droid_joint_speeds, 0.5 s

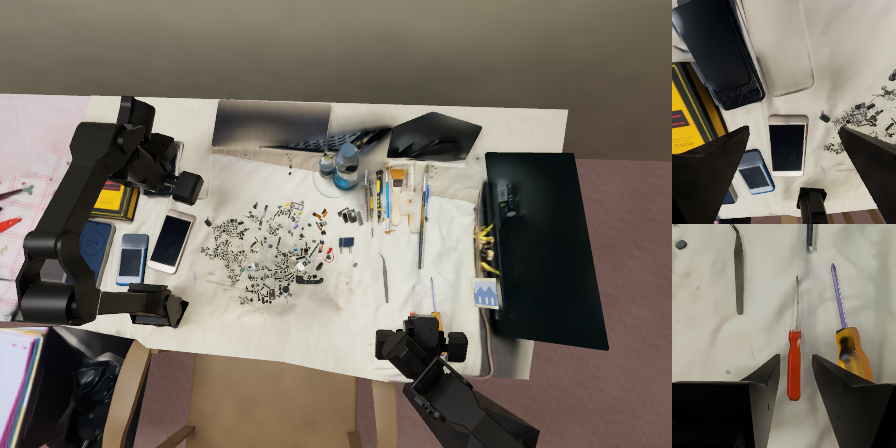R joints 68 91 44 -24 21 44, 173 -134 21, 45 15 -88, 34 -94 1, 29. L joints 18 90 70 -72 0 13, 247 480 111, -3 -1 -100, 9 -100 1, 85. Camera 160 52 912, 19 7 -98, 37 -93 0

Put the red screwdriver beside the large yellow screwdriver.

[0.00, -0.07, 0.09, -0.16, 0.00, 0.01, 0.62, 0.00, 0.00, 0.00, 0.00, 0.00, 0.00, 0.00]
